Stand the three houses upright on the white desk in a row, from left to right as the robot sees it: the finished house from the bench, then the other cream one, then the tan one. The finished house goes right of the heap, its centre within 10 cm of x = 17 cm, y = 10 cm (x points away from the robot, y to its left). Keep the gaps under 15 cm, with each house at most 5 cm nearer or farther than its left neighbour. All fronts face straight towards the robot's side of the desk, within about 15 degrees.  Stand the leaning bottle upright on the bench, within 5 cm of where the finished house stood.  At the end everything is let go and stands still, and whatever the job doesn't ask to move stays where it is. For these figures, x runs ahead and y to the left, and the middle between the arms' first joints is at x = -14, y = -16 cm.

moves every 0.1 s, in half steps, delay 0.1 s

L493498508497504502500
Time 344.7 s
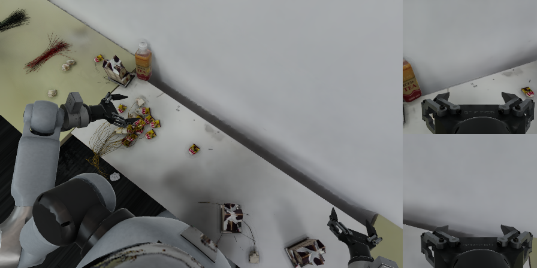C568 R619708267529558576593501464102e561662126 L440707361569557544553502415102e382678241

L486496515495510506500
L471490531491518512500
L458490541486524515500e412410606
L451490551487526520500e411386621
L445498551488526524500
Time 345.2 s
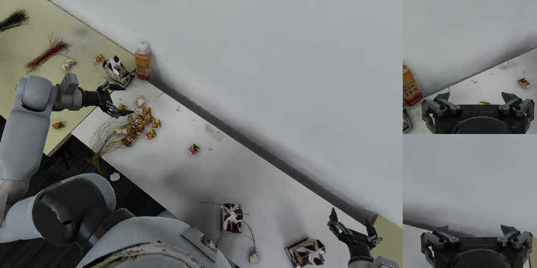C568 R619708267529558576593501464102e561662126 L435704367569566529538500408102e371666258

L448498551488526524500
L451498554489526526500e475390621
L452502556490526527500e487384617
L452504553491526529500
L455506556496524528500
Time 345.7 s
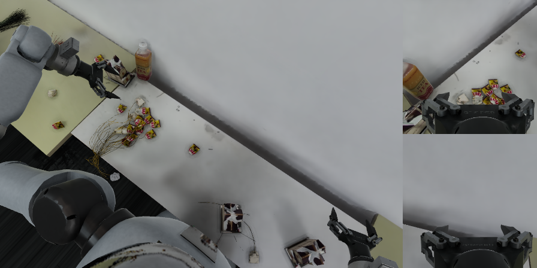C568 R619708267529558576593501464102e561662126 L425703380557582505513498401102e363640289

L456508558499524528500
L459510558499524528500e537428590
L461510561500524530500e544432587
L463514565503524528500
L463514565505524526500
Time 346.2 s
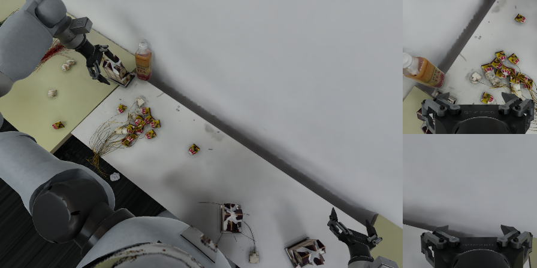C568 R619708267529558576593501464102e561662126 L416704395534594494488498401102e372622313

L463518565506520525500
L469516565508520524500
L469518563507520522500
L476516558506516518500
L480512540504510512500
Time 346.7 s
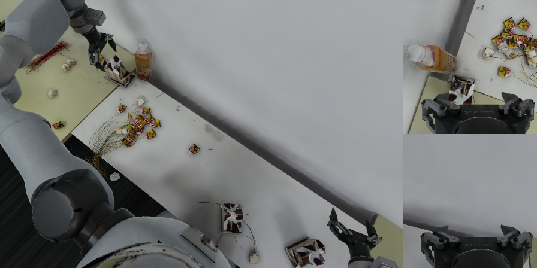C568 R619708267529558576593501464102e561662126 L410708412512599495468499405102e386614328

L482510533504506509500
L485508531504506509500
L490506527503508508500
L491506522502506506500
L490506517501502504500e522488513
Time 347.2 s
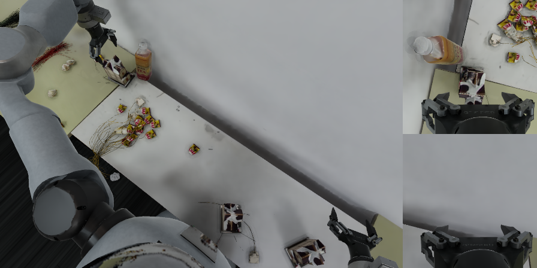C568 R619708267529558576593501464102e561662126 L407710419504600498461500408102e394612334

L494504512502502503500e517486510
L491500512
L496502511501502502500
L497502512501504502500
L496504511502504503500
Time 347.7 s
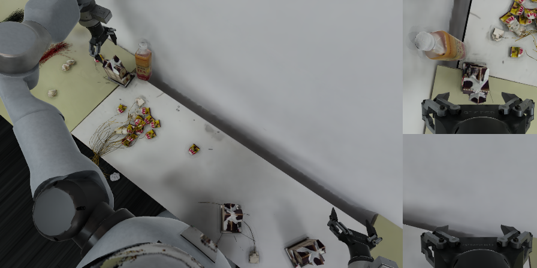C568 R619708267529558576593501464102e561662126 L406711422502600499458500409102e397611336

L496504511
L498502507
hold
hold
hold
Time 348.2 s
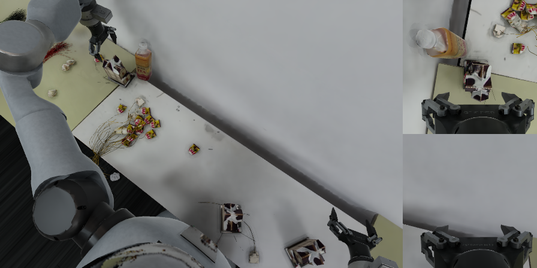C568 R619708267529558576593501464102e561662126 L405712424501600500457500410102e399611337

hold
L499516496500504500500
L497532490500508500500
L495552486498508501500
L494562489
L498562494
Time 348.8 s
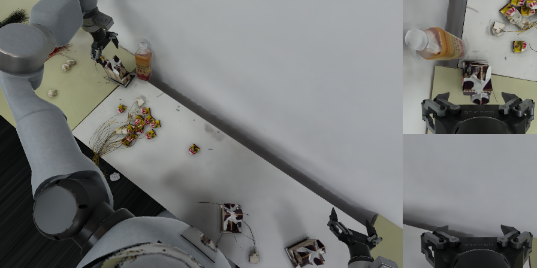C568 R619708267529558576593501464102e561662126 L405719423501600500453501411102e399613338

L497558500
L494546499
L494534499
L497516500501500502460
L500504500500500500460
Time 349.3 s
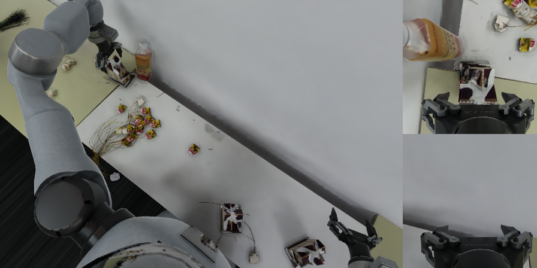C568 R619708267529558576593501464102e561662126 L405731422500600500453500412097e403617340

L500498500500500500460e507494502
L497500500500500500460
L500498500500500500460
L503498500500500500460
L500500500498500501460
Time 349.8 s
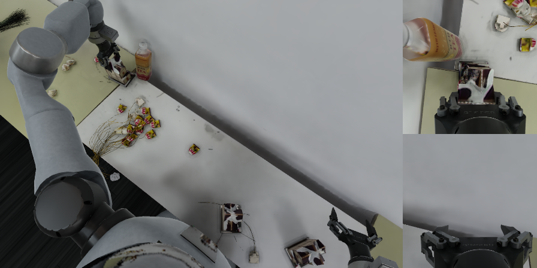C568 R619708267529558576593501464102e561662126 L405731423501600500453500412059e403617340

L500500500500500500460
L498466501
L497432500
L504416502
L508418501
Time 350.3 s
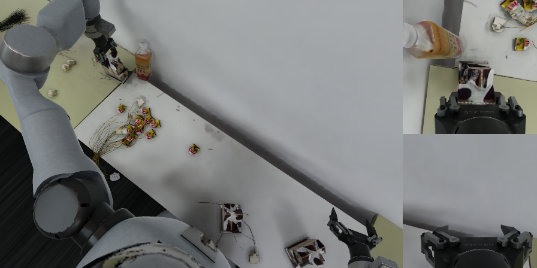C568 R619708267529558576593501464102e561662126 L404722423500600500454500411059e401613339

L506454501
L504488499
L499502496
hold
hold
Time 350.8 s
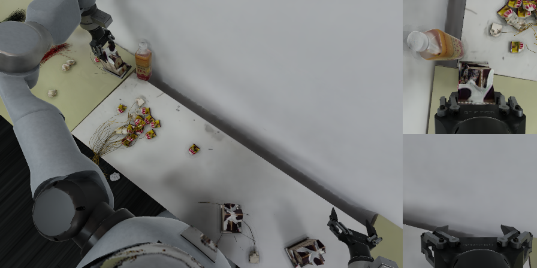C568 R619708267529558576593501464102e561662126 L405714422501600500453500412059e397610336

hold
L511496492498504501504
L521494482498508501500
L542492466500514500500
L551492452499518498500
L565492447499522498500
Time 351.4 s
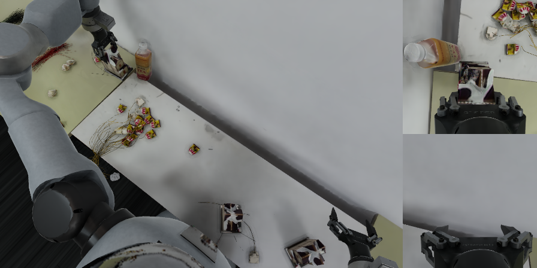C568 R619708267529558576593501464102e561662126 L409713418499600500448500415059e394609334

L565492449499522498500
L563492448499522498500
L558490447499522498500
L558490444499524498500
L557492445500524500500e480500483
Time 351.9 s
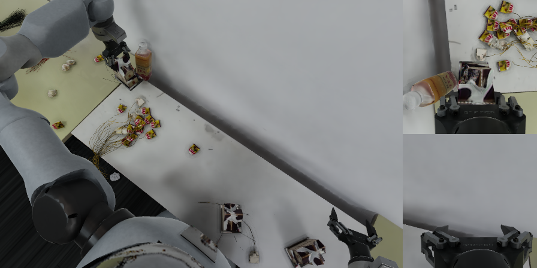C568 R619708267529558576593501464102e561662126 L422710405499600499433499426059e386610328

L557494443500526500500e484500485
L554494442500526500500
L551494442499526498500
L551494442499526498500
L551494442500528500500
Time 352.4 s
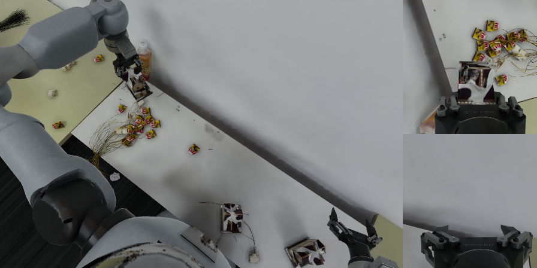C568 R619708267529558576593501464102e561662126 L435709392499600499419499442059e381612324

L550494440500530500500
L549496439500532500500
L547496440500532500500
L546496438499532498500
L545494439499532498500
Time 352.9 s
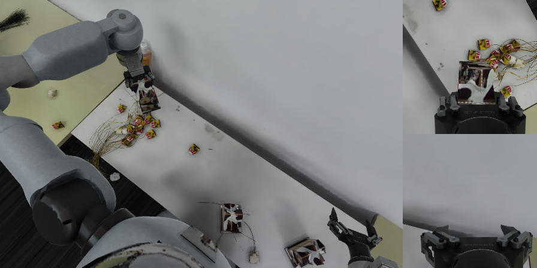C568 R619708267529558576593501464102e561662126 L446708377499600500406499465059e379614322

L543496438500534500500
L542498436502536499500
L541500435502538499500
L541500435500540500500
L542500436499540498500
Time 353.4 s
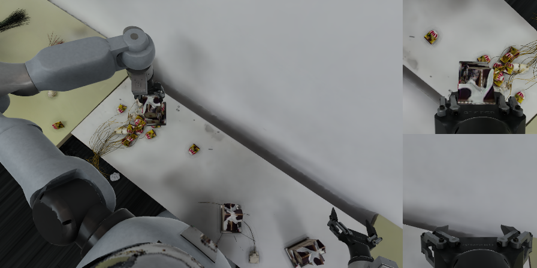C568 R619708267529558576593501464102e561662126 L456707362499600501400499496059e378615321

L538502437500540500500
L532504439500540500500e512476509
L530504440498542501500e513472510
L527502445500540500500
L528504444499540498500
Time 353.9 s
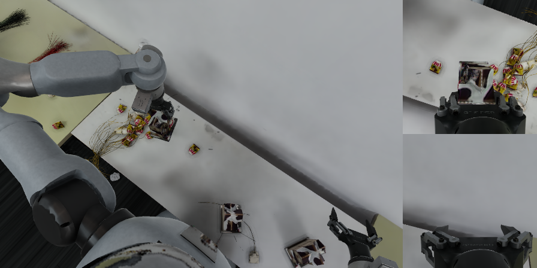C568 R619708267529558576593501464102e561662126 L465707348499600501405499531059e381611323

L525506444497542500500e518470514
L522506449500542500500e522464516
L518506454500540500500
L517506455498540501500
L515506459498540501500
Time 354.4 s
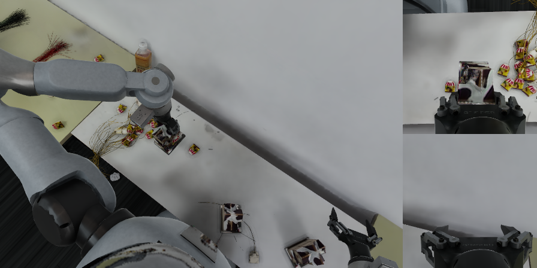C568 R619708267529558576593501464102e561662126 L471709336500600501423500564059e385604326

L515506459500540500500
L513508460500540500500
L510508460498542501500e567384513
L501506472500540503500e568392504
L497510475500540503500
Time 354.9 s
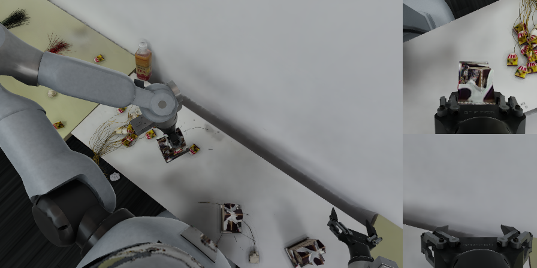C568 R619708267529558576593501464102e561662126 L476710327501600501452500587059e395589329

L498510477498540501500
L500510473497538502500e548450501
L498504484500522503500e544454499
L498506487498522501500
L499508486498528501500
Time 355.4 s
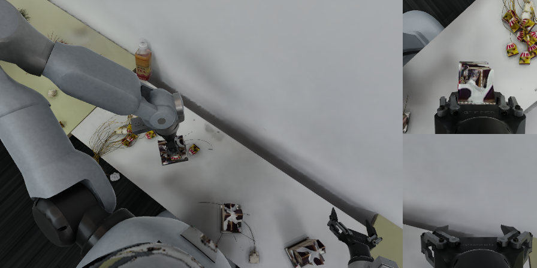C568 R619708267529558576593501464102e561662126 L476712322500600501480500598059e407576329

L500506483498522501500e536468498
L498506487498526501500e545456494
L491508494500534500500
L494508495498522501500
L494506492498522501500e547462493
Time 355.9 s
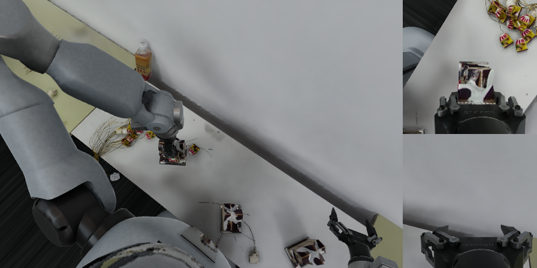C568 R619708267529558576593501464102e561662126 L475714320500600500506500600059e412571329

L495508496500532500500e566448488
L490506500500522503500
L492504496500508503500
Le516490498
Le513492498
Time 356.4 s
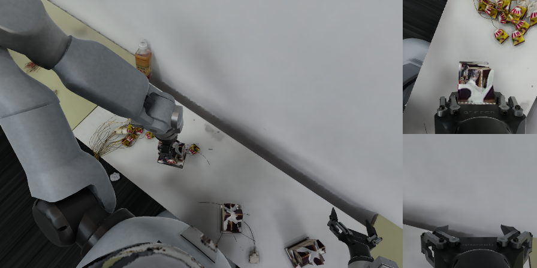C568 R619708267529558576593501464102e561662126 L475715320500600500522500598059e420565328

L496502495
L499502496
L499500496
hold
hold
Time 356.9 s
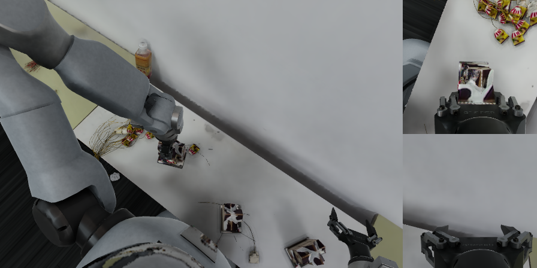C568 R619708267529558576593501464102e561662126 L475715320499600500522500597059e422564327

L497504500500516500500
L494510499500532500500
L493526498498538501500e562486503
L493542498498538501500e576498516
L492546503500530503500
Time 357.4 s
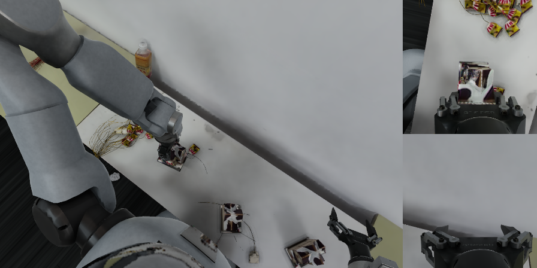C568 R619708267529558576593501464102e561662126 L474719319500600500544500590059e428563328

L495540504500520503500
L502532506502514499500
L502526506502512499500
L500522503500510500500
L501518504
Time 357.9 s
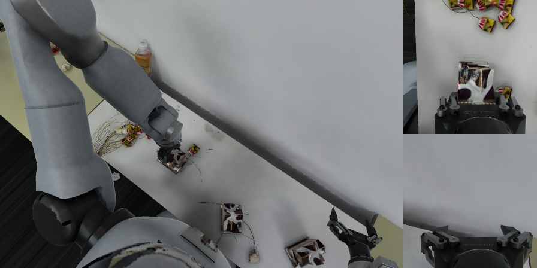C568 R619708267529558576593501464102e561662126 L473728319499600500558501581059e438568333

L501514504
L502512503
L502512503500502500500
L502512503
L501510504502502499500
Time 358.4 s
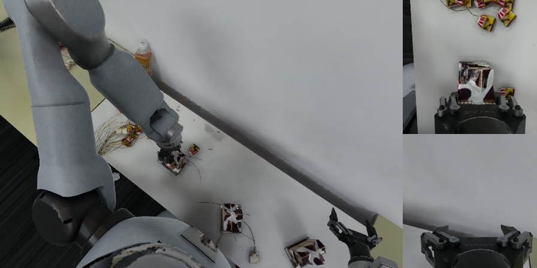C568 R619708267529558576593501464102e561662126 L473731319499600499560501580059e440570335

L501506504
L500504503
hold
hold
hold
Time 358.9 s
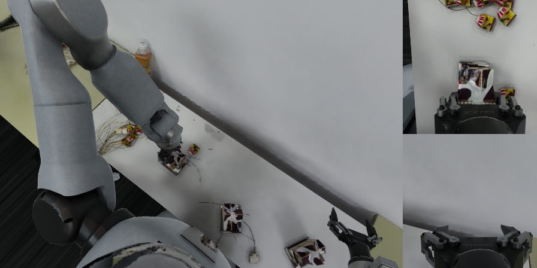C568 R619708267529558576593501464102e561662126 L473732319500600500560500580059e440572336

hold
hold
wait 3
L500500500500502500540
L500500500500502500540
L500500500500500503533
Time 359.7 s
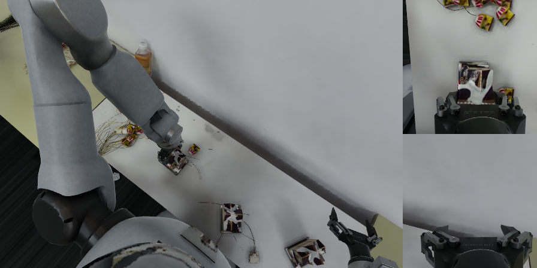C568 R619708267529558576593501464102e561662126 L473732319500600500561500579077e440572336

L500500500500500503514
hold
hold
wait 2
L500486500
L500470500
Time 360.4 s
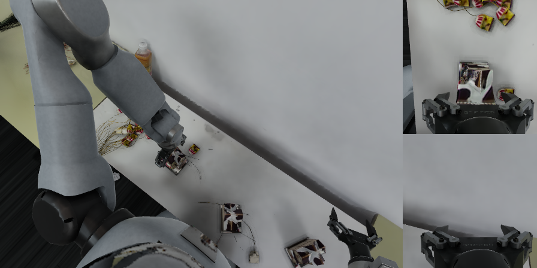C568 R619708267529558576593501464102e561662126 L473732319499600500561501579101e440570335

L502440499
L499420496
L499424508501494494500
L493436518500488493500
L485462536500478490500
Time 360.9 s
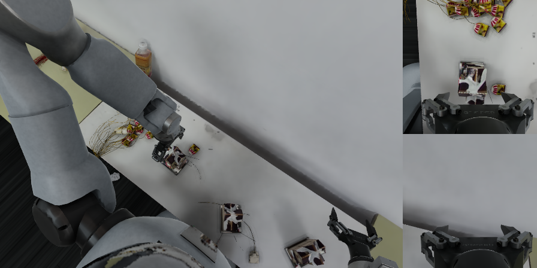C568 R619708267529558576593501464102e561662126 L473716321500600500559500581101e432558325

L482482553502470486500
L478494564504464485500
L480496570505464484500
L477498569504464485500
L476498572504462485500
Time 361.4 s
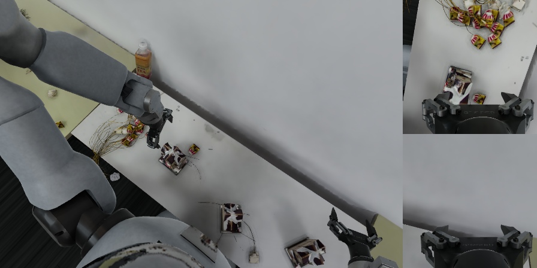C568 R619708267529558576593501464102e561662126 L468712335512599503534493594101e415557318

L478498574505462484500
L476498572506464485500
L475500571506464485500
L476500572506464485500
L475500571508462487500
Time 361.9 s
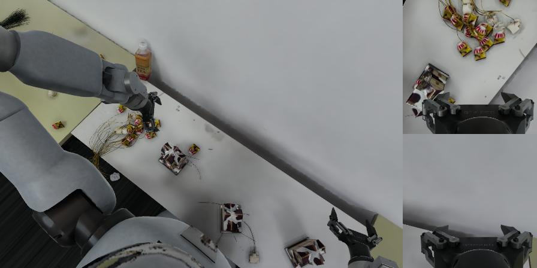C568 R619708267529558576593501464102e561662126 L462712352523596513500486599101e403561315

L476498572508462487500
L476500568506464488500
L474500572508464487500
L475500571508464487500
L475500571509464488500
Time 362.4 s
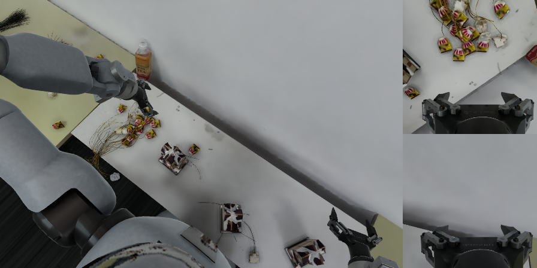C568 R619708267529558576593501464102e561662126 L456713370527592528465483592101e395567315

L476500572509466488500
L476500568509466488500
L474500572509464488500
L477500569509464488500
L475498571510466490500
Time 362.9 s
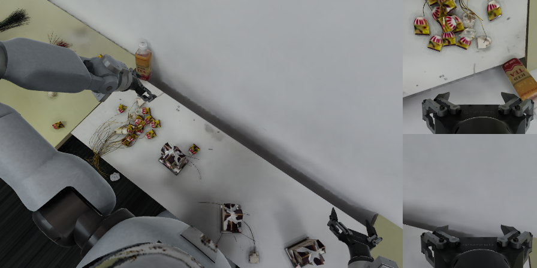C568 R619708267529558576593501464102e561662126 L449713387524587543436481575101e389575316

L477496569510466490500
L476496572512466489500
L478496571512466489500
L476498568510468490500
L480498560510472493500e491540512
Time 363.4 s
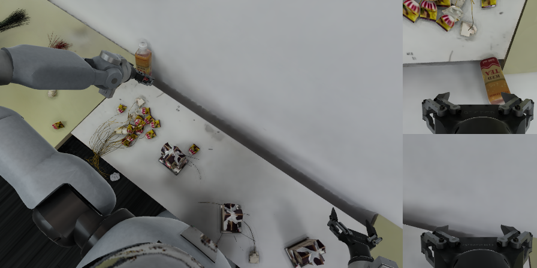C568 R619708267529558576593501464102e561662126 L443713405517581557415483550101e384586318

L484498542506480495500e494528509
L489498533505484496500
L487498532505484496500
L490500527505488496500
L492500523503490498500
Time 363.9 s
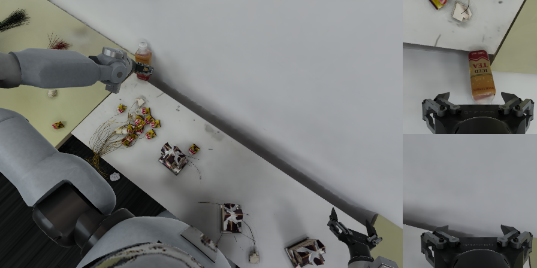C568 R619708267529558576593501464102e561662126 L439713415509577563407484533101e382594320

L494500519503490498500
L495500514503494498500
L494500509500496497500
L496500511502494499500
L496500511502494499500
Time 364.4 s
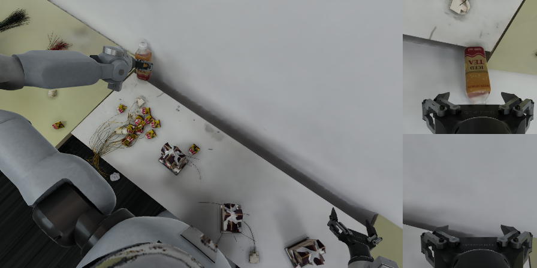C568 R619708267529558576593501464102e561662126 L437712419507575566405485527101e380598320

L497502510502496499500
L496500511502494499500
L498500507
hold
hold
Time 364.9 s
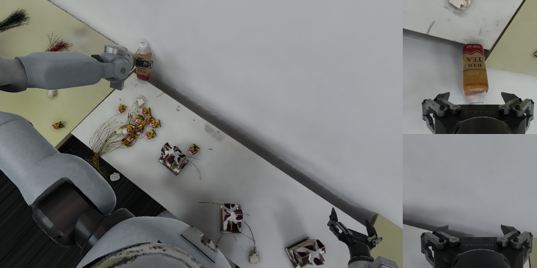C568 R619708267529558576593501464102e561662126 L437712421505574567404485524101e379603320

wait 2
L498516507498502497500
L496528515495504494500
L494538529496502495500
L495540541
L498544541
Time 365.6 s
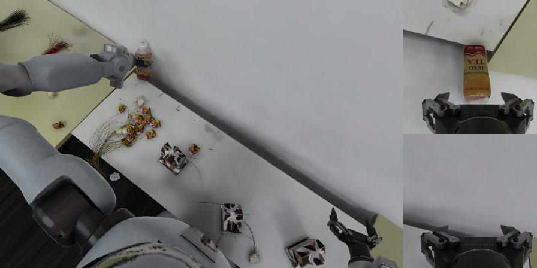C568 R619708267529558576593501464102e561662126 L437719424509576564404488527101e377612319

L498540541
L503524535
L503516528
L501510514502500499460
L501504504500500497460
